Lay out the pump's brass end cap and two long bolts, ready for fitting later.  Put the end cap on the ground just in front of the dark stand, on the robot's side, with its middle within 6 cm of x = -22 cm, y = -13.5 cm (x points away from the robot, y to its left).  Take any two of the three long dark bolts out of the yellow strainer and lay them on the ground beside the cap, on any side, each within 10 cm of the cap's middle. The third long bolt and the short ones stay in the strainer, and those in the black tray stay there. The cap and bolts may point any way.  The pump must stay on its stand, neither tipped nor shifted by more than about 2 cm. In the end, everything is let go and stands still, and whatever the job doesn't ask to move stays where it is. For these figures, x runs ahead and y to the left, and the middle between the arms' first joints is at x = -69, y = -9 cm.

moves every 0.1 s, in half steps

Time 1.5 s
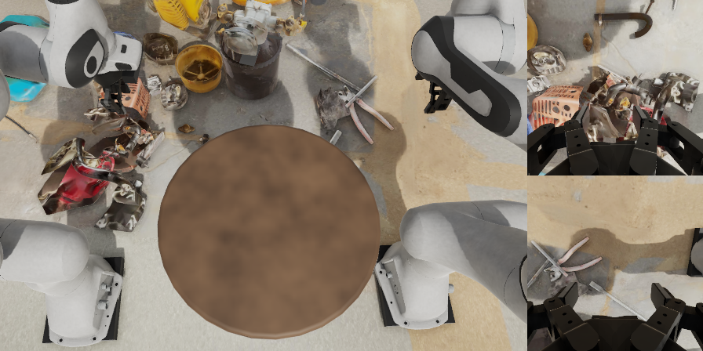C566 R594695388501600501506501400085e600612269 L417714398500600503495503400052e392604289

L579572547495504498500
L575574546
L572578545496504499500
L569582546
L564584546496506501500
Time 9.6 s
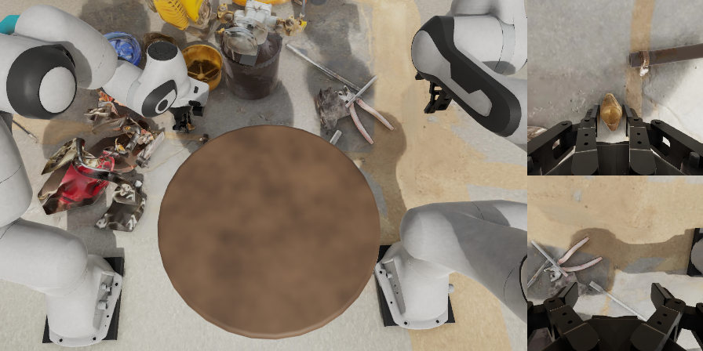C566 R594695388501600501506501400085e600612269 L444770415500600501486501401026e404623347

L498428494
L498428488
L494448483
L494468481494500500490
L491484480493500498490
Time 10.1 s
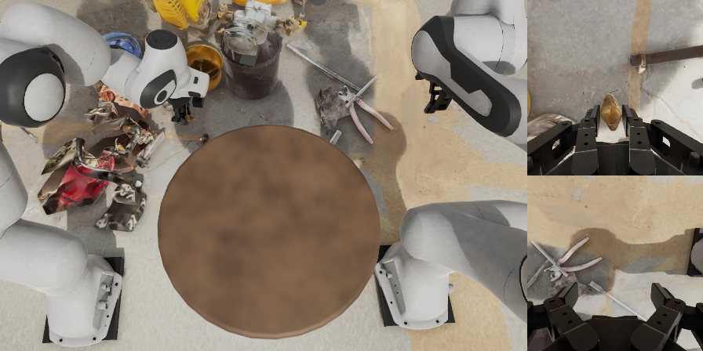C566 R594695388501600501506501400085e600612269 L445761416499600503486503401026e403619341

L494492481493500498490
L494494483493500498490
L495494485493500498490
L494492489
L496492493
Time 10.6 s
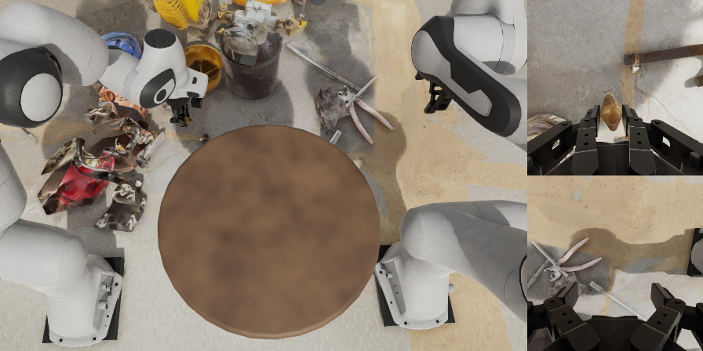C566 R594695388501600501506501400085e600612269 L444761414500600500486500401026e402618341

L497494497
hold
hold
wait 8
L517502500500502500490
L532500502500504500490
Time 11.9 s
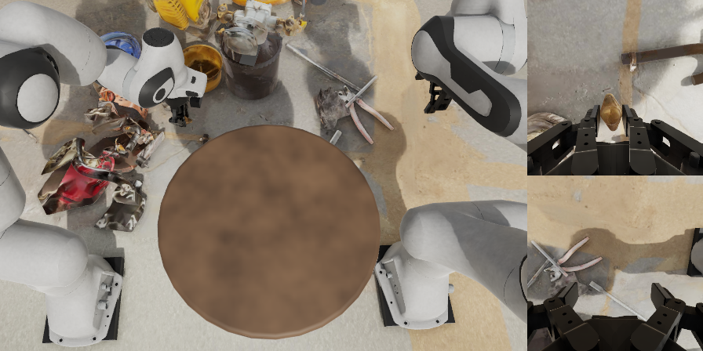C566 R594695388501600501506501400085e600612269 L444760413500600500485500401026e402618340

L561498500500516500490
L585496502500528500490
L582496506500528500490
L588500510501536502490
L591504511501542502490
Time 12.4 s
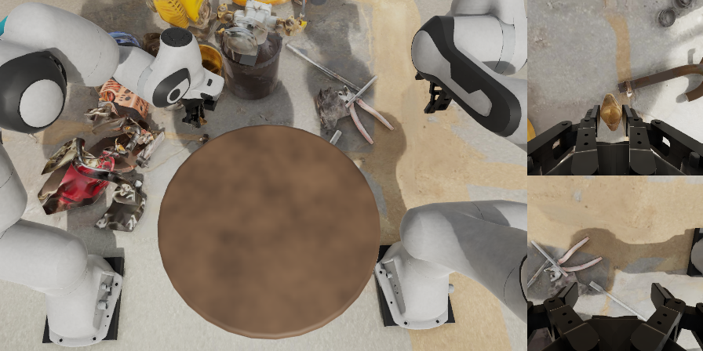C566 R594695388501600501506501400085e600612269 L457757411501600499471500404026e405618340

L568508515501534504490
L574512517501538504490
L576512518501542504490
L589514520501550504490
L598514521501552502490
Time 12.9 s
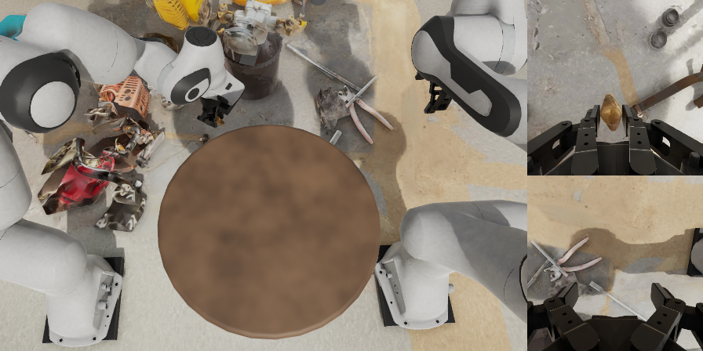C566 R594695388501600501506501400085e600612269 L471757411501600499447500415026e409621343

L605518523503554501490
L606524527503552501490
L581524527503540503490
L577536528501534504490
L569542529501530504490
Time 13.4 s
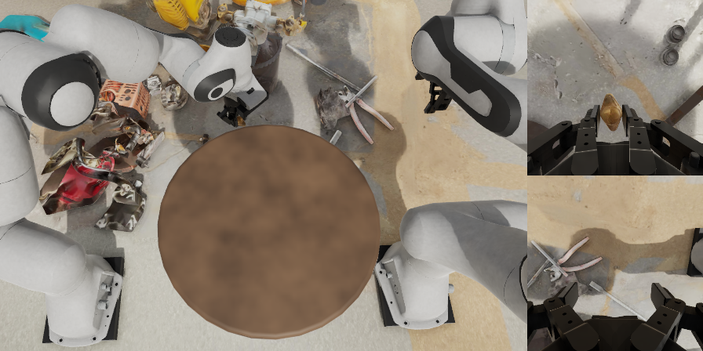C566 R594695388501600501506501400085e600612269 L486758411501600499427500432026e414627347

L567546528501526504490
L558542527503520503490
L544544525503514503490
L533544522503508503490
L522544522503506503490
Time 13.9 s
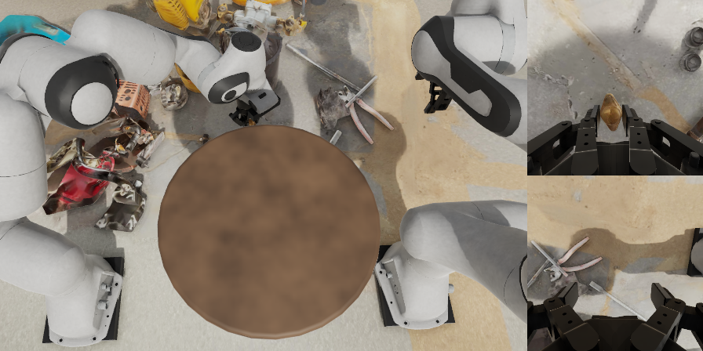C566 R594695388501600501506501400085e600612269 L494764412501600498421500439026e418634352

L518540521503504503490
L516536522503504503490
L514532523505504502490
L513532521505504502490
L511532520506504504490
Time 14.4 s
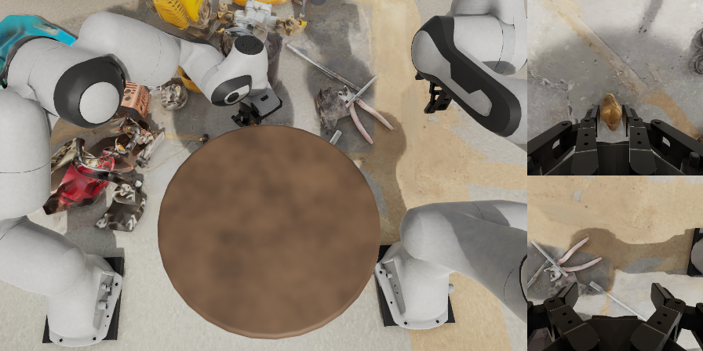C566 R594695388501600501506501400085e600612269 L495768413501600497421499439026e420637354

L511532520506504504490
L509526520507502502490
L509522520507502502490
L509516520507502502490
L510514522507502502490
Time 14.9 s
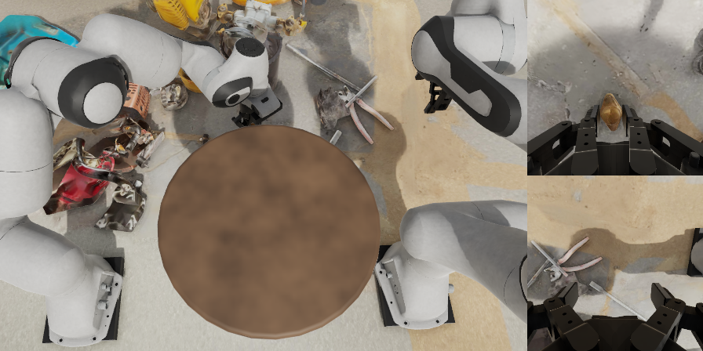C566 R594695388501600501506501400085e600612269 L495769413501600497420499439026e420638355

L509514520507502502490
L509516520507502502490
L510514516507502502490
L508512512
L506506506
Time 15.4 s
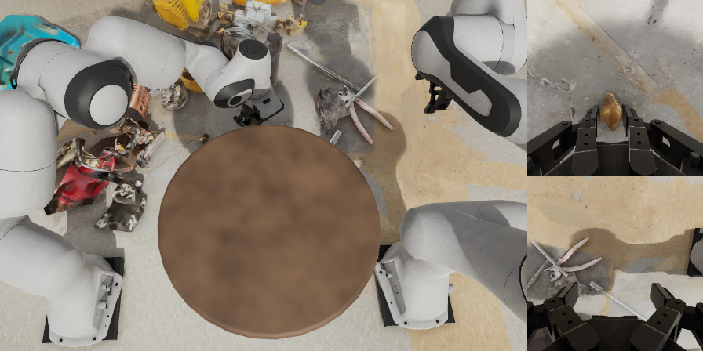C566 R594695388501600501506501400085e600612269 L496771415500600500419500441026e422640355

L503502503
hold
hold
hold
hold
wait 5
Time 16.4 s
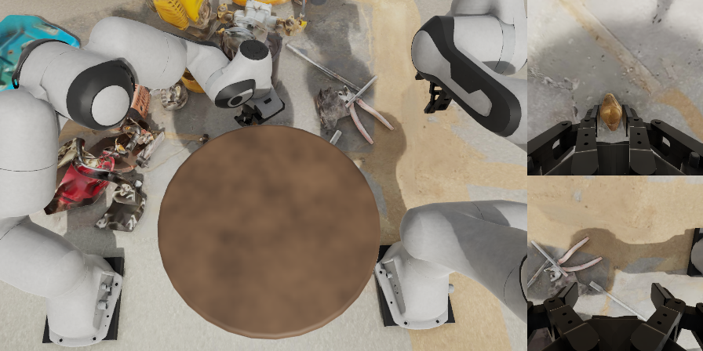C566 R594695388501600501506501400085e600612269 L497771415500600500420500440026e422640355

L497500497500500500524
L497500497500500500524
L497500497500500500524
L497500497498500501515
L497498497500500500506
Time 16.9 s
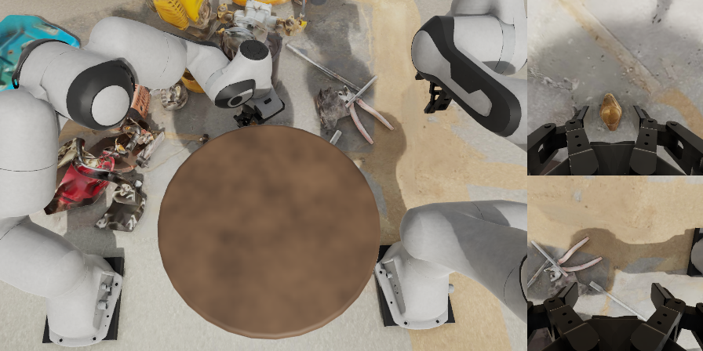C566 R594695388501600501506501400085e600612269 L497771415500600500420500440050e422640355

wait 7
L498480501
L498464501
L487426500
L477394500498502501500
L449396499496512501500
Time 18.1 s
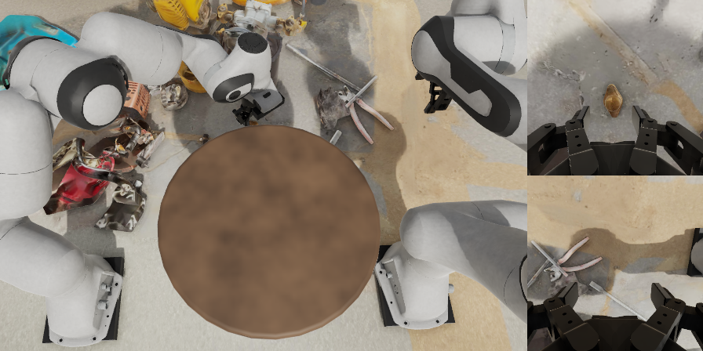C566 R594695388501600501506501400085e600612269 L496763418500600503420502441050e420636353

L427408496494522502500
L411432493492530501500
L401458489490536501500
L401474489490540501500
L416484489491538499500
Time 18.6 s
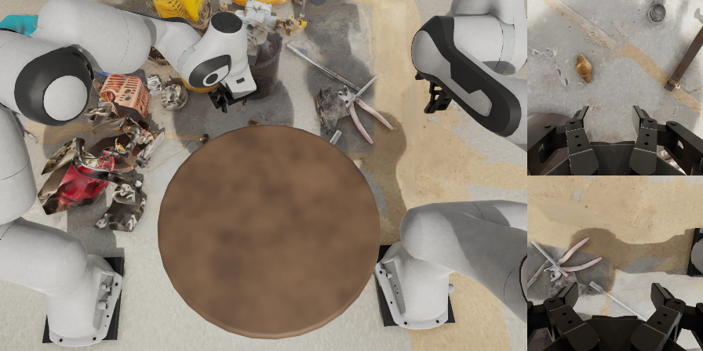C566 R594695388501600501506501400085e600612269 L479752420499600503410500456050e410626348

L421486491491540499500
L423484497492544496500
L440484497494538496500
L441484512494540496500
L440484523496544495500
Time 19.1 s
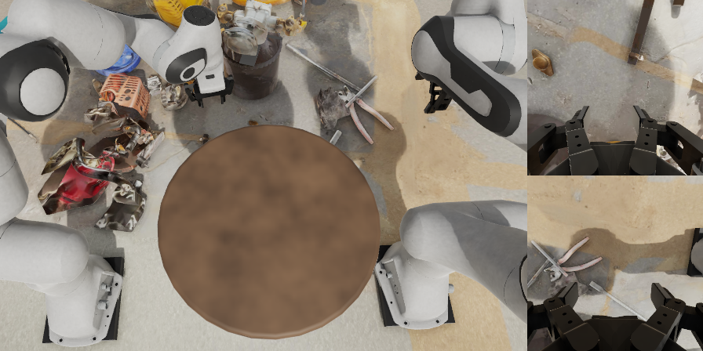C566 R594695388501600501506501400085e600612269 L464751423498600502402498479050e403623346

L457488521496536495500
L460490537496538495500
L464492550494544496500
L478492546494538496500
L487494566494538496500
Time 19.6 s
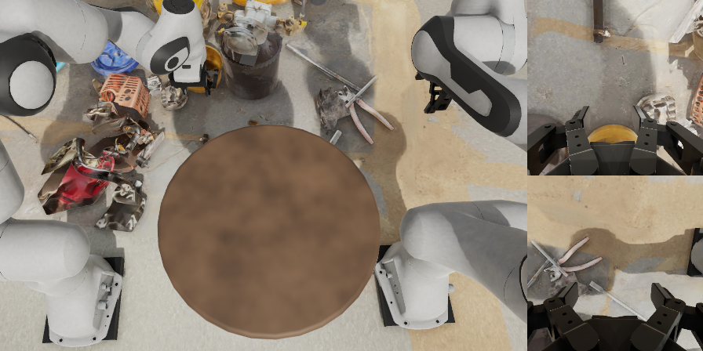C566 R594695388501600501506501400085e600612269 L454749430498600503400498501050e398623347

L495500578494542496500
L503504575492538496500
L505510587493538498500
L505512594493538498500
L505512595493536498500
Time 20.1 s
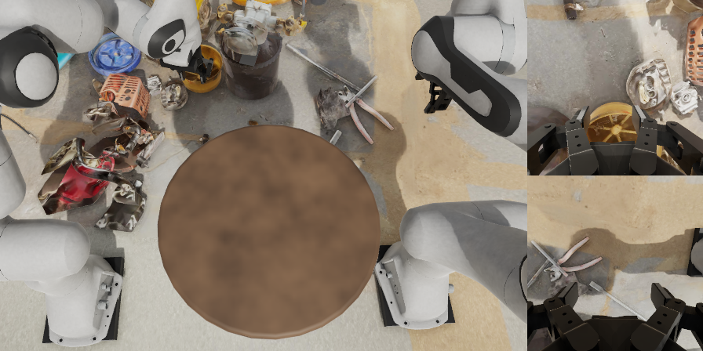C566 R594695388501600501506501400085e600612269 L451748443499600503403498523050e396627353

L508514578493528498500
L509514569493522498500
L508514561493518498500
L509510556493516498500
L509508552493514498500
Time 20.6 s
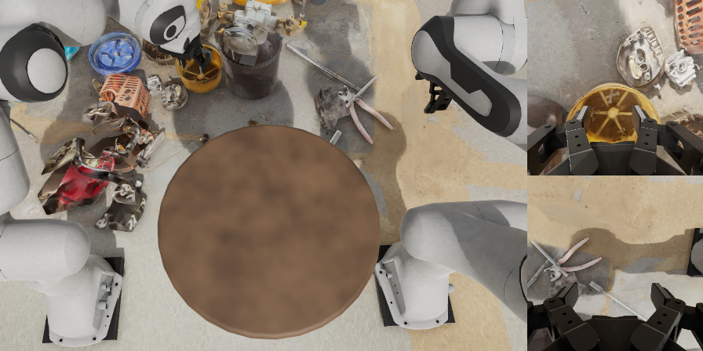C566 R594695388501600501506501400085e600612269 L450748453499600503406498533050e396634359

L509508545493512498500
L509510537493510498500
L511510532493508498500
L510510530495508498500
L510510530495506498500
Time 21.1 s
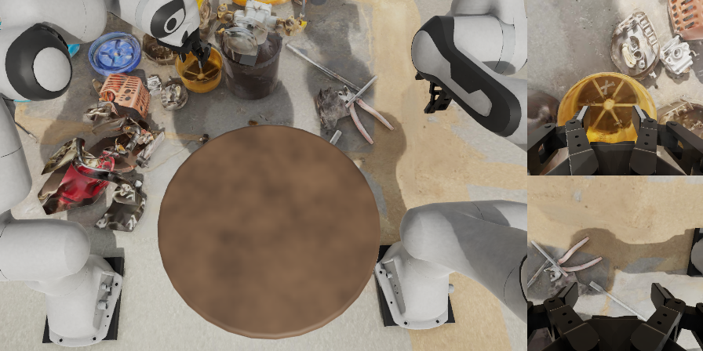C566 R594695388501600501506501400085e600612269 L449748458499600502407499536050e396637362

L510508528495506498500
L510508524494506500500
L510508518494506500500
L511508513494506500500
L514508510496506499500
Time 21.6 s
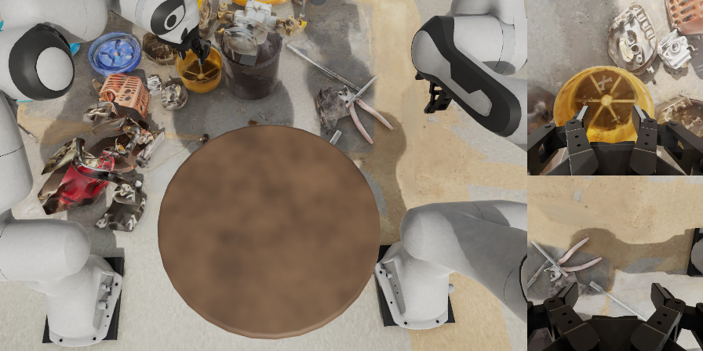C566 R594695388501600501506501400085e600612269 L449749460500600502407499536050e396639363

L513508508496504499500
L513508508496504499500
L512506511
L508502512
L503498509
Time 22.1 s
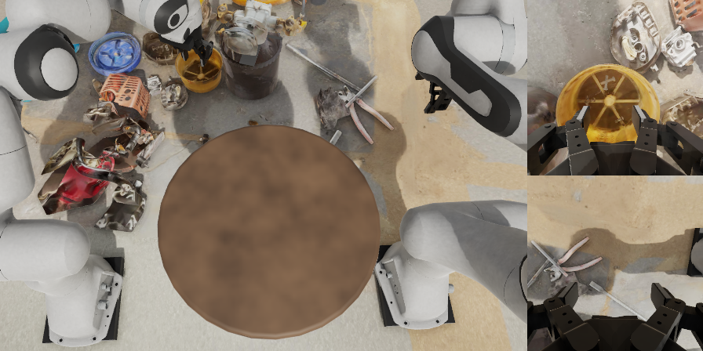C566 R594695388501600501506501400085e600612269 L450750461500600500408500538050e397641364

L500496506
L499496503
hold
L501498496
L501500496
L499500496
L499500496
L499500496
L499500496
L499500496
L499500496
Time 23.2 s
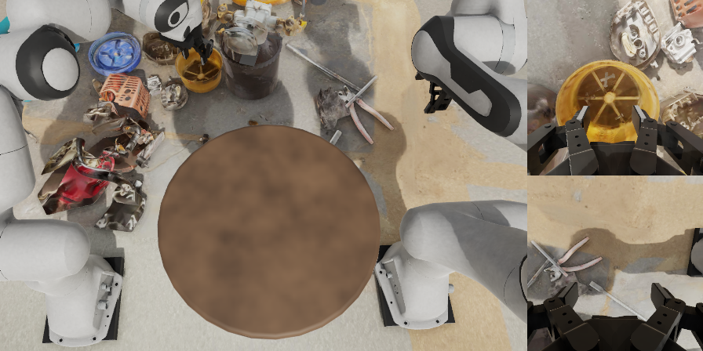C566 R594695388501600501506501400085e600612269 L451750462500600500408500538050e397642365

L499504496499506498468
L501508496499512498468
L504516494496526495472
L506522494496536493482
L509526495494546489492
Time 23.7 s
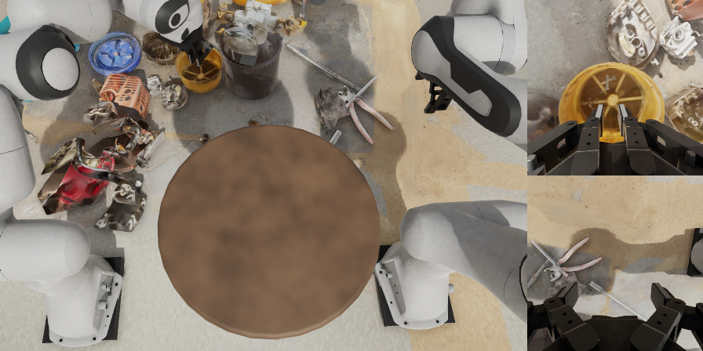C566 R594695388501600501506501400085e600612269 L451751460501600499413501550018e396643365

L508528497494550487500
L506528500492552488500
L505526502492552488500
L506526506492554490500
L510524509492554490500
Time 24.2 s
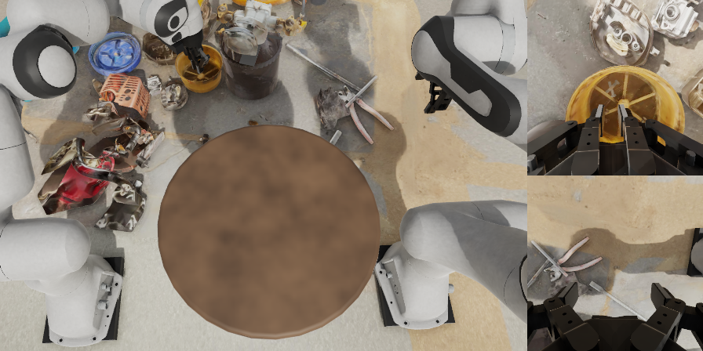C566 R594695388501600501506501400085e600612269 L452756458505600492434509575018e393647368

L510526509492554490500e475562532
L512526511490552491500e473570532
L510526511490546491500
L509528514490542489500
L509532514492528490500e448598535
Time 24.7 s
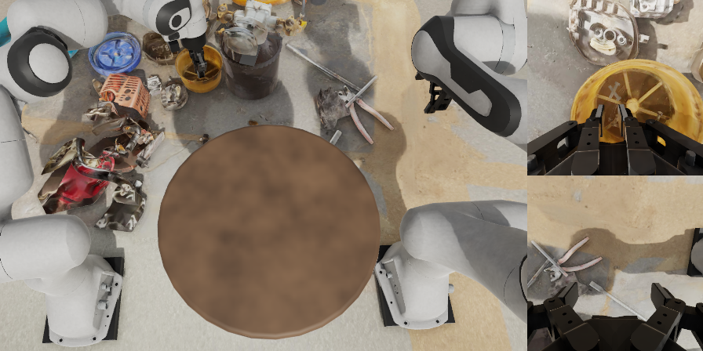C566 R594695388501600501506501400085e600612269 L453760456502599486462514591018e389656372

L512534515496514489500
L511534513496506489500
L511532507497504492500
L512520504498504494500e485548512
L512514504e482546510
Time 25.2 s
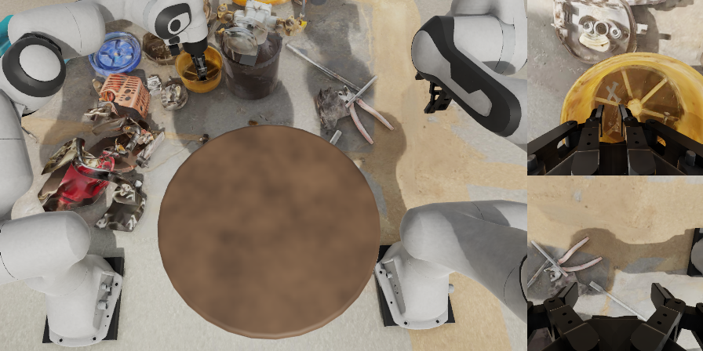C566 R594695388501600501506501400085e600612269 L454765456504599484467516593018e384665375

L510514505
L506514506498496494500
L504512507499496496500
L504508507
L504502507e493520504
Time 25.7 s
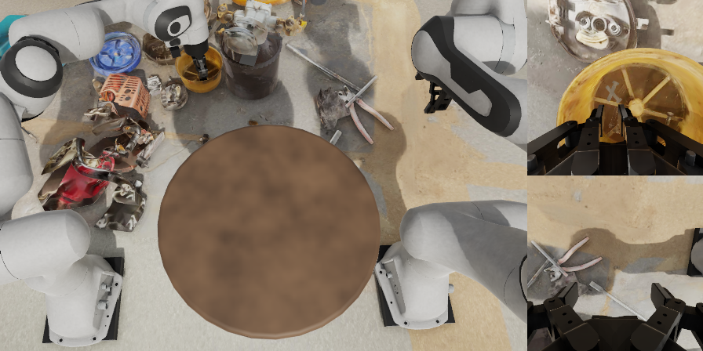C566 R594695388501600501506501400085e600612269 L455767456504599483469517593018e383668376

L504500507e492518503
L504500507
L504502505
L503504503
hold
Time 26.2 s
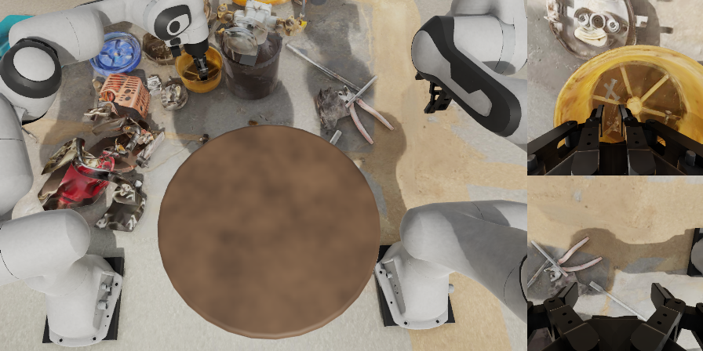C566 R594695388501600501506501400085e600612269 L455767457506598483467518593018e382670376

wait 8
L496502501
L497506503
L496512501
L498518501e492524503
L498522501e491528503
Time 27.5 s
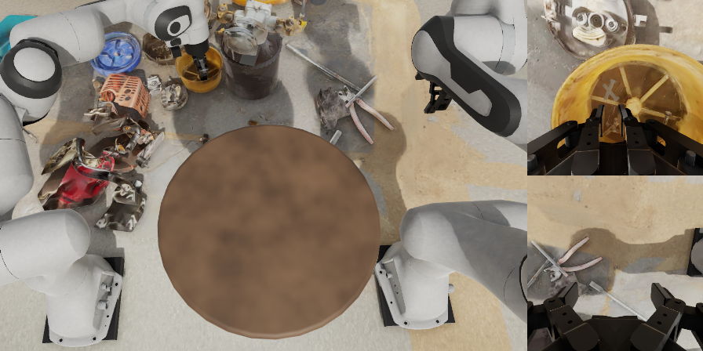C566 R594695388501600501506501400085e600612269 L455768457504599484467517593018e382672376

L502524499
L504518499
L504512499
L504506501
L504502501
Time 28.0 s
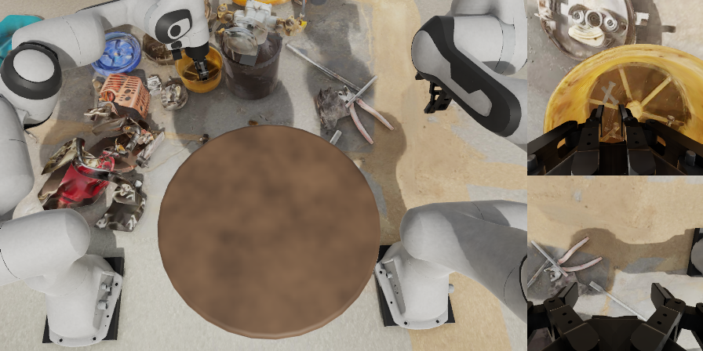C566 R594695388501600501506501400085e600612269 L455770457504599484467517593018e381674377

L504502501
L502502499
hold
hold
hold
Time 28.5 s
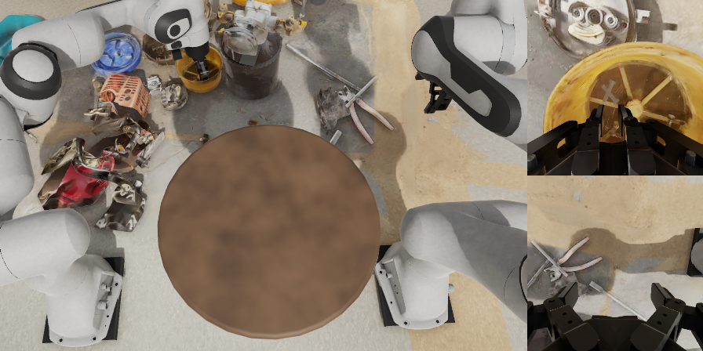C566 R594695388501600501506501400085e600612269 L455770457506598483467518593018e381675377

hold
hold
hold
L500502500500500500482
L500502500500500500482
L500502500500500500487
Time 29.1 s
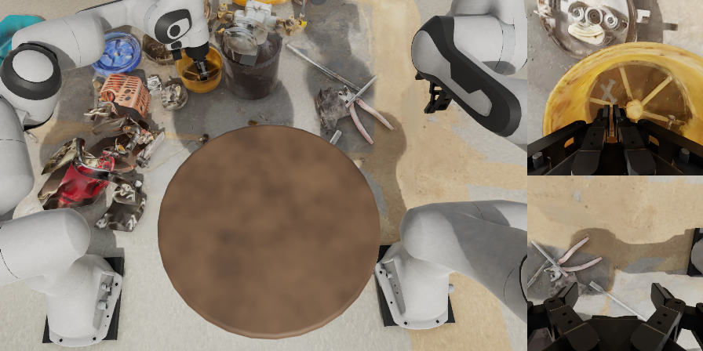C566 R594695388501600501506501400085e600612269 L455771457506598483467518593004e381675377

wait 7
L500496500
L500492500
L499482503
L499472503
L498454505e489494498
L497440503e486490496
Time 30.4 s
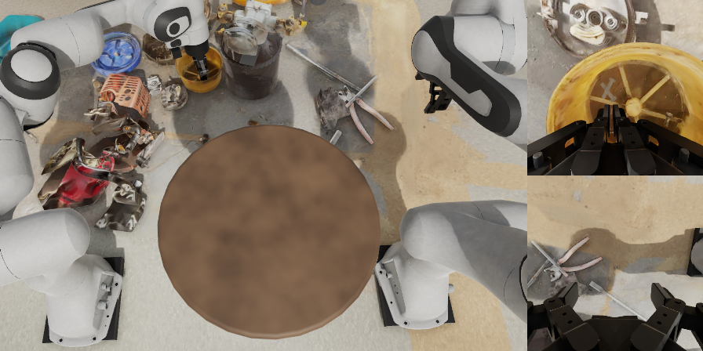C566 R594695388501600501506501400085e600612269 L455768458506598483467518593004e380674377

L497420503
L499410503
L498406501
L497400499
L497422497
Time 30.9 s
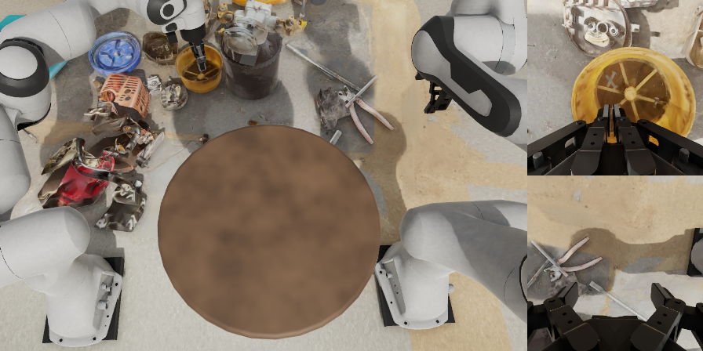C566 R594695388501600501506501400085e600612269 L455754459507598484467518593004e379671376

L497446492
L499470490
L500484487
L502488487
L502488487
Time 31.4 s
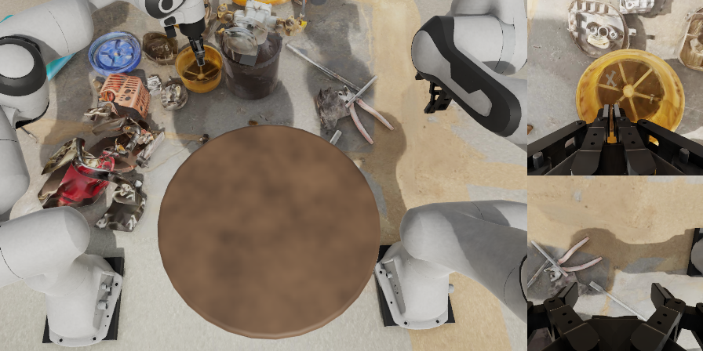C566 R594695388501600501506501400085e600612269 L455750459506599484467517593004e379669375

L501488489
L499488492
L498492494
L497496497
L495500498
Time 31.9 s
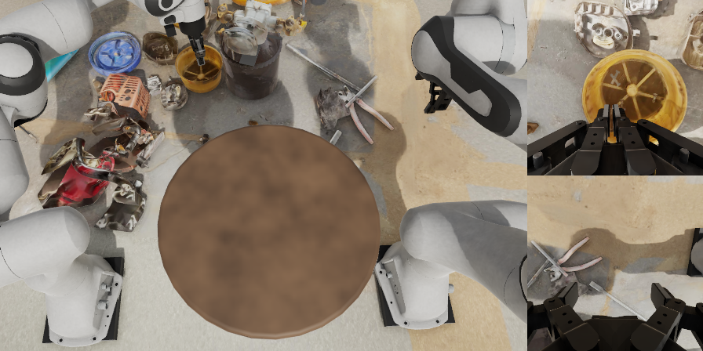C566 R594695388501600501506501400085e600612269 L455748458506598483467518593004e379667375

L497504499
hold
hold
hold
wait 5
L502500487
